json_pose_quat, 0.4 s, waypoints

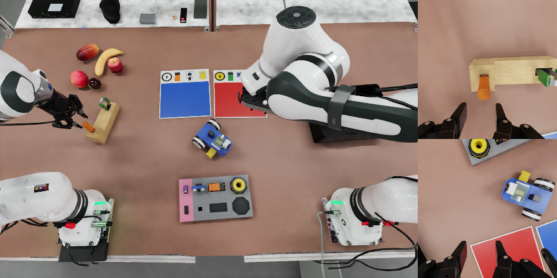R 300 -144 293, 0 0 -100, 31 95 0, 42. L 314 535 180, -3 -13 -99, 96 -27 1, 42. Camera -56 18 936, 36 1 -93, 0 -100 -2
{"right": {"position": [0.300, -0.144, 0.293], "rotation": [0.001, 0.156, 0.988, -0.001], "gripper": 0.042}, "left": {"position": [0.314, 0.535, 0.180], "rotation": [0.045, 0.796, 0.601, -0.051], "gripper": 0.042}}

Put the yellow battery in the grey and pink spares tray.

{"right": {"position": [0.300, -0.145, 0.293], "rotation": [0.002, 0.156, 0.988, -0.001]}, "left": {"position": [0.320, 0.413, 0.224], "rotation": [0.036, 0.905, 0.422, -0.022]}}
